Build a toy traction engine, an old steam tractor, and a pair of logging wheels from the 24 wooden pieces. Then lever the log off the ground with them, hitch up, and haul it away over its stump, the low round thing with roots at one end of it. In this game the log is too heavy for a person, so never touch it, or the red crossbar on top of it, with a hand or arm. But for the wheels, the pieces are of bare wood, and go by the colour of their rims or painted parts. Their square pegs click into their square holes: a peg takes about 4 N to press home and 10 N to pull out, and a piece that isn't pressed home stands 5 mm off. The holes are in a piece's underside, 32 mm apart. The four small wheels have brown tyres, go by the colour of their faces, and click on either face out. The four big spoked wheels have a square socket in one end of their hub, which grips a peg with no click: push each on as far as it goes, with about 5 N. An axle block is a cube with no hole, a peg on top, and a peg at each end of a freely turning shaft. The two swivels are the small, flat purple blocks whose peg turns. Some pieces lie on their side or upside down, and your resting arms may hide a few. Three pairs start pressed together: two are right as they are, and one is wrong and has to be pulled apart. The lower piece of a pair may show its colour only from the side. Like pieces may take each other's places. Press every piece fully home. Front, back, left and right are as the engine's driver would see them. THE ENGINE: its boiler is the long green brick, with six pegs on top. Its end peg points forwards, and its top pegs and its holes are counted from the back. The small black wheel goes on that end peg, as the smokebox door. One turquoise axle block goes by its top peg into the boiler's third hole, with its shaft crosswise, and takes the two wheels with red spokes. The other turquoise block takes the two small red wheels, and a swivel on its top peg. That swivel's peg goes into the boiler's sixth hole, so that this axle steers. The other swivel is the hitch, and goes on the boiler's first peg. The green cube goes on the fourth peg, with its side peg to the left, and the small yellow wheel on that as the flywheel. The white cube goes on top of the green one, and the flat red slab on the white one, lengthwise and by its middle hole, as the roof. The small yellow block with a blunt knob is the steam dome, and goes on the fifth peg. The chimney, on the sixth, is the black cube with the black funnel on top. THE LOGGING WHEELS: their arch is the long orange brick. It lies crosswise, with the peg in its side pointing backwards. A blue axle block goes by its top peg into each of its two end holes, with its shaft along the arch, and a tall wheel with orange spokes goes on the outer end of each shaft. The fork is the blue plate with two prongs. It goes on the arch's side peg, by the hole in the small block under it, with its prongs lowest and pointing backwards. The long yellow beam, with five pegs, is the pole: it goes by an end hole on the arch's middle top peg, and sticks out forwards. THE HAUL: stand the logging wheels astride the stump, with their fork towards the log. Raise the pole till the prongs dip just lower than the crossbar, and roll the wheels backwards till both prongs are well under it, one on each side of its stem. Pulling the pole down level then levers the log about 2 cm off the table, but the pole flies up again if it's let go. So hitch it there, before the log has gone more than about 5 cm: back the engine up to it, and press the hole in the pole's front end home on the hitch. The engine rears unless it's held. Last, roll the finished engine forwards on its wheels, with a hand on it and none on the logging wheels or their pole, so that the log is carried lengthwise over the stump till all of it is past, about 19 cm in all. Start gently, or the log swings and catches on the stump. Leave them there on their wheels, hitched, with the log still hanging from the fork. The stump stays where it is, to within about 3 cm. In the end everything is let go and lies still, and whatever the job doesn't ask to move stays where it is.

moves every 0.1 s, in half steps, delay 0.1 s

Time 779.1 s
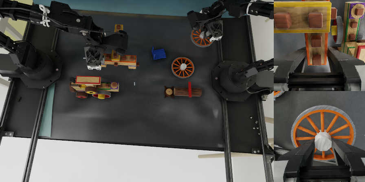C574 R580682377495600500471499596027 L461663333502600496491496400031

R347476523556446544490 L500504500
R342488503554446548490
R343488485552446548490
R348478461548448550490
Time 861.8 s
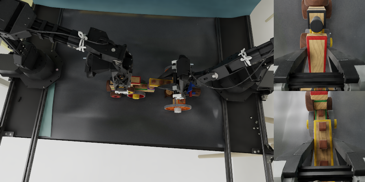C574 R523671310415553496498506600031 L494666310500600505507495600030

L500508508
L500508508
L500508508
L500506506
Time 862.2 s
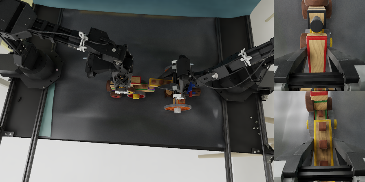C574 R523671310415553496498506600031 L494666310500600505507495600030

L498506506
L498506506
L498506504
L498506504
L498506506
L498506504
L498506504
L500504504
L498504504
L498506504
L498506504
L500504504
R500500498500496496490 L498506504
R502500496500494494490 L498506504
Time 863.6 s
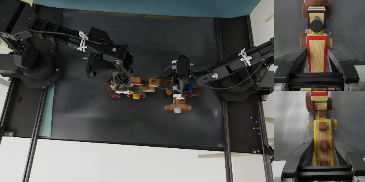C574 R523671310416553495498506600031 L494666310500600505507495600030

R500502498500496494490 L498506504
R498504498500498494490 L498504502
R496504500 L498506504
R496500500 L498506504
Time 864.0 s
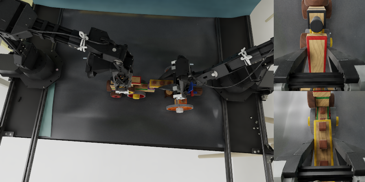C574 R524672309418557493496506600031 L494666310500600505507495600030

L498506504
L498506504
L500504504
R496498500 L498506504
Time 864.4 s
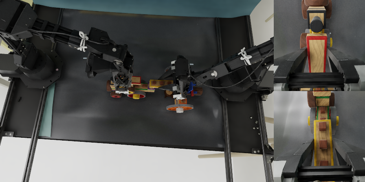C574 R524672309418557493496506600031 L494666310500600505507495600030

R496498500 L498506504
L498506504
L498506504
L498506504
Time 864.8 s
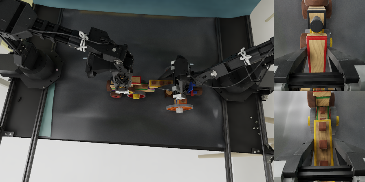C574 R524672309418557493496506600031 L494666310500600505507495600030

L500504504
L498506504
L498506504
L500504504
L498506504
R500502500500500498490 L498506504
R502508498500500494490 L498506504
R500508498500498494490 L498506504
R500506498 L498506504
R498506500500500496490 L498506504
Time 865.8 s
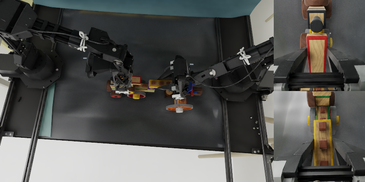C574 R523673309419559493496506600031 L494666310500600505507495600030

R500506500500500494490 L498506504
R500508498500500494490 L498506504
R500506500 L498506504
R498506500500500494490 L498506504
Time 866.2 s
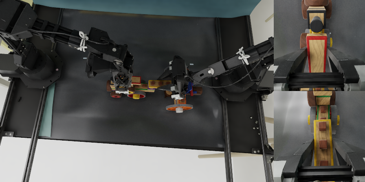C574 R523673309421560493496506600031 L494666310500600505507495600030

R498506502 L498506504
R500506502 L500504504
R500504502 L498506504
L498504504
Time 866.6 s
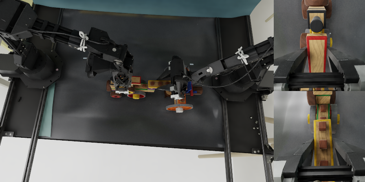C574 R523674309422562493495506600031 L494666310500600505507495600030

L498506504
L498506504
L498506504
L500504504
L500504504
L498506504
L500506504
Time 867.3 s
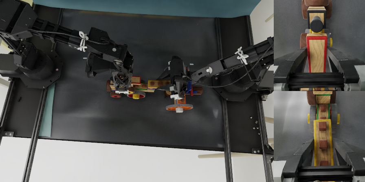C574 R523674309422562492495506600031 L494666310499600505507495600030

L500506504
L498506504
L500504504
L498506504
L500504504
L500504504
L498508504
R500502500500500498490 L496512506
R500502500 L494516506502498504490
R500502500500500498490 L494518506
L492518504
R498502500500500496490 L494516506
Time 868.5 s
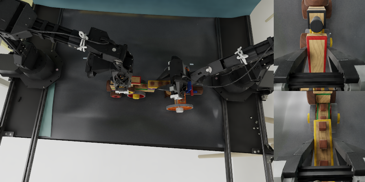C574 R523674309423563492495506600031 L494666310500600505507495600030

L494516506
R500502500 L494518506
R500504500 L494516506
R500504502498502496490 L494516506
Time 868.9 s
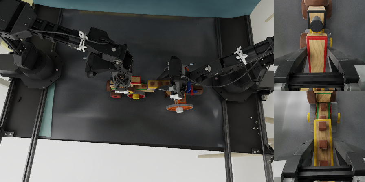C574 R523675309423564492495506600031 L494666310500600505507495600030

L496516506
R500504500 L496516506
R500504500498500496490 L496516506
R500504500 L494516506
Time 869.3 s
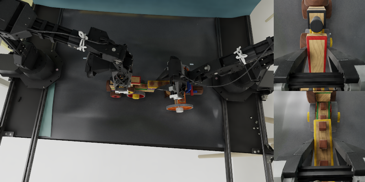C574 R523675309424565492495506600031 L494666310500600505507495600030

R506512502500502496490 L496516506
R512520505500502494490 L496516504
R516524503502500492490 L496516506
R518526505502500490490 L496516504
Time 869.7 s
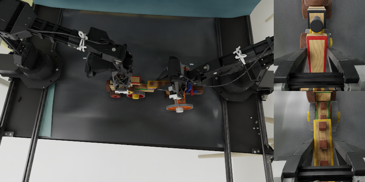C574 R522675309425565492495506600031 L494666310500600505507495600030

R522530507502502490490 L496516504
R522534507502502490490 L494516506
R520528507502502492490 L494516506
R514524505502502492490 L494516506
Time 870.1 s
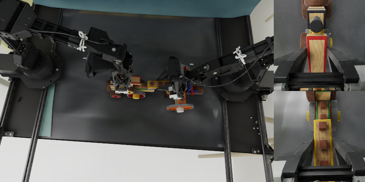C574 R523676309425566492495507600031 L494666310500600505507495600030

R516524505502502492490 L494516506
R516524505502502492490 L494516504
R510516504502500494490 L496512506
R506508502502500496490 L498508506
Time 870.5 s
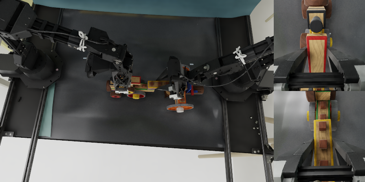C574 R523676309425566492495507600031 L494666310500600505507495600030

R504502502500500498490 L498506504500500502490
R500496500500500500490 L500502504
R496488500500500502490 L500504506
R492482498500500504490 L500504504
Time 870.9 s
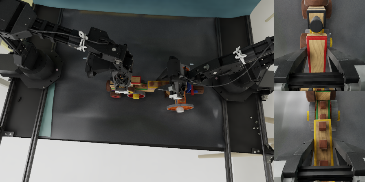C574 R523676310425566492496507600031 L494666310500600504506496600030

R492484496 L500506504
R492484496 L500506504
R492484496 L500506504
R492484496 L500506502
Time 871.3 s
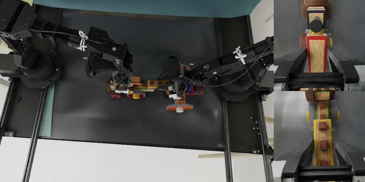C574 R523675310425566493497507600031 L494666310499600504506496600030

R492484496 L500506502
R492484496 L500506502
R494484496 L500506502
R494484496 L502506502
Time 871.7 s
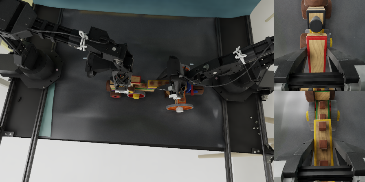C574 R523675310425566493497506600031 L494666310499600504506496600030

R494486496 L500506500
R494488496 L500506502
R494488494 L500506502
R496488496 L502506500
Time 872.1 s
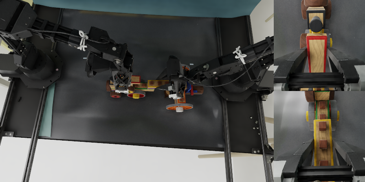C574 R522675310425566494496506600031 L494666310499600504506496600030

R496488494 L502506502
R496488496 L504506502
R496490496 L502506502
R496490496 L502506502
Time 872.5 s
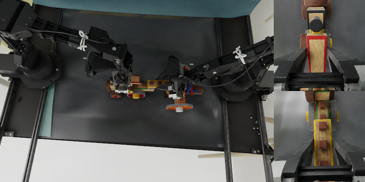C574 R522675310425566493497506600031 L493666310499600504506496600030

R498492496 L504506502
R498492496 L504506502
R498496496 L504506502
R498496496 L504506502
R500496496 L504506502
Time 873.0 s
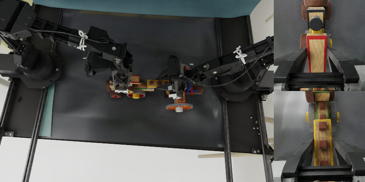C574 R522674310425566493496506600031 L493666310498600504506496600030

R500496496 L504508500
R500496496 L506506500
L506506502
L506506502
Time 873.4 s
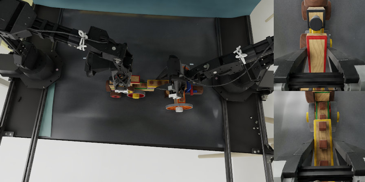C574 R522674310425566493497506600031 L493666310498600504506496600030

L506506500
L504508502
R502506500 L504508500
R504512500500498498490 L504508502
R504512500500498498514 L506508502
R508514500502498496513 L508508502
R508514502502498496510 L506508502
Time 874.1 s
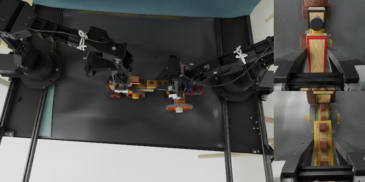C574 R520670309422562491495507600042 L494666310499600504506496600030

R518538505501502488500 L502506500
R522546507501502486500 L502506502
R522548509501502486500 L502506500
R522546509503502488500 L502506502
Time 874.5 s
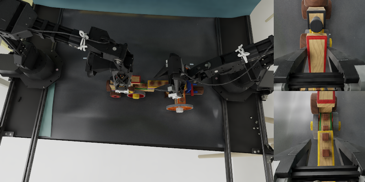C574 R520670309422562491495507600042 L494666310499600504506496600030

R518536507502502490500 L502504502
R522512503502500494500 L502504502
R526492501 L500504500
R534474499 L500504500
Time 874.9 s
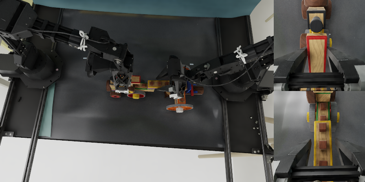C574 R524674310425566493495505600042 L494666310499600504506496600030

R540466498 L500504500
R546458494 L502506502
R550456492 L500506500
R536472490 L502506500
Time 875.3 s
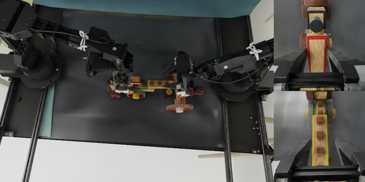C574 R531667311425565494496505600042 L494666310499600504506496600030

R518488493 L502504500
R506498494 L500504502
R502500496 L500506500
R500500494 L500504502
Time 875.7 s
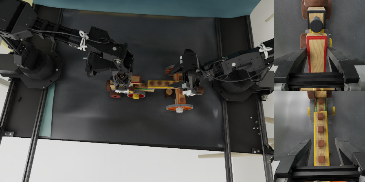C574 R533665311425566493497507600042 L494666310499600504506496600030

R500500494 L502506500
R500500494
L500506502
L502506502
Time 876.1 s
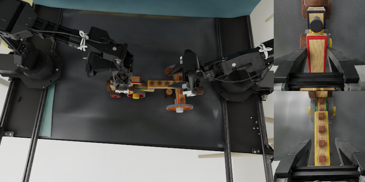C574 R533665310425565493496506600042 L494666310499600504506496600030

L502504502
L502506502
L502506500
L502504502
L500506500
L496506500
L492508498
L488506499
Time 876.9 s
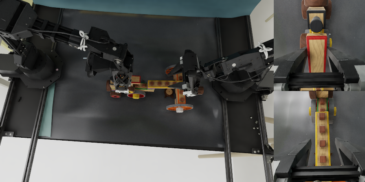C574 R533665310425565493496506600042 L494666310499600504506496600030

L484502497
L480504497
L478504497
L474504497
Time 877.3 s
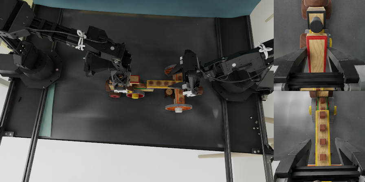C574 R533665310425565493496506600042 L492666311500600504506496600030

L472504497
L470504497
L468504495
L464504496
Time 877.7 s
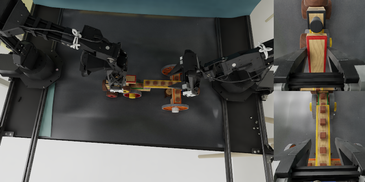C574 R533665310425565493496506600042 L488666311500600504506496600030

L462504496
L462504494
L460504494
L460504494
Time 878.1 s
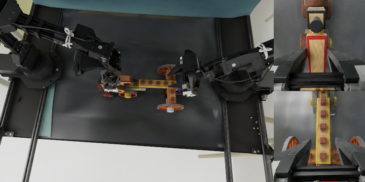C574 R533665310425565493496506600042 L483666311500600504505496600030

L458504494
L460504494
L460504496
L460504494
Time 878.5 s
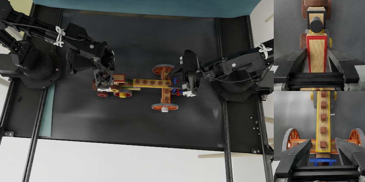C574 R533665310425565493496506600042 L477666312500600504505496600030

L460504494
L460506492
L458506494
L458506492
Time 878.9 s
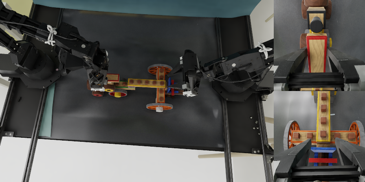C574 R533665310425565493496506600042 L471666312500600504505496600030

L458506492
L460506492
L460504492
L458504492
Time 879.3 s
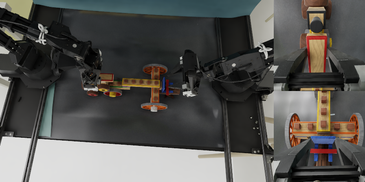C574 R533665310425565493496506600042 L465666312500600504505496600030

L458506492
L460506492
L460506492
L460506492
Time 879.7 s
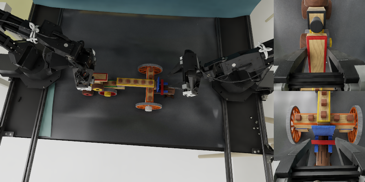C574 R533665310425565493496506600042 L459666313500600505505496600030

L460506492
L460506492
L460506492
L460506492
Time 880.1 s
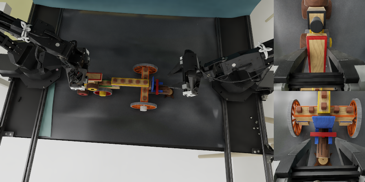C574 R533665310425565493496507600042 L453666313500600505505495600030

L462504492
L462506492
L466506492
L468506491
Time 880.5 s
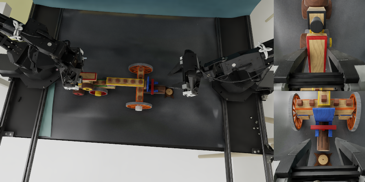C574 R533665310425565493496507600042 L448666313500600505505495600030

L470506491
L474506491
L476506491
L478506491
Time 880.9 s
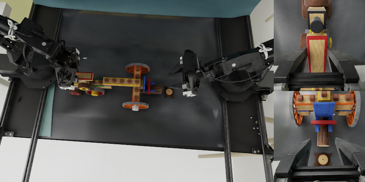C574 R533665310425565493496507600042 L445666313500600505505495600030

L480506491
L482506491
L484506491
L490502490500504500490
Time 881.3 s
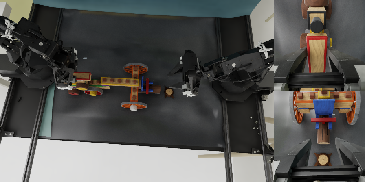C574 R533665310425565493496507600042 L444666313500600505505495600030

L496500492
L498500490
L496500490
L496502490500502500514
L498500490500504500514
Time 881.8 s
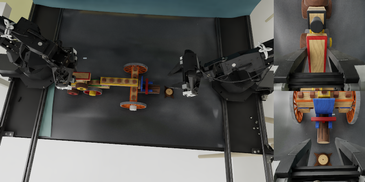C574 R533665310425565493496507600042 L443666314500600505504495600031

L496500490500504500511
L498500490
L498500492
L500500496
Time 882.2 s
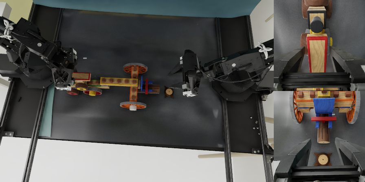C574 R533665310425565493496507600042 L443666313501600505506495600042

hold
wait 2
L500476500
L500452500
L502436498
